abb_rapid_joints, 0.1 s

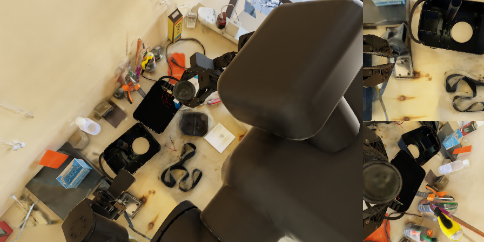R joints 20 -29 23 -124 -12 44 14, 300 -61 138, 44 55 -71, 68 -72 -14, 82. L joints 23 77 -23 -127 -15 41 -49, 211 372 125, -3 -2 -100, -100 0 3, 13. Camera 104 162 1063, 13 -16 -98, -76 -64 0
T_ROB_R: MoveAbsJ [19.5,-29.1,23.1,-123.9,-12.5,44.3,14.2], vmax, fine, tool0;
T_ROB_R: g_MoveTo 81.6;
T_ROB_L: MoveAbsJ [22.6,77.4,-23.4,-126.6,-14.6,40.5,-49.4], vmax, fine, tool0;
T_ROB_L: g_MoveTo 12.8;

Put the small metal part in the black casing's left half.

T_ROB_R: MoveAbsJ [31.0,-34.0,14.6,-124.7,-14.8,36.0,14.3], vmax, fine, tool0;
T_ROB_R: g_MoveTo 40.2;
T_ROB_L: MoveAbsJ [11.7,67.5,-27.9,-122.7,-19.6,37.0,-57.5], vmax, fine, tool0;
T_ROB_L: g_MoveTo 0.0;
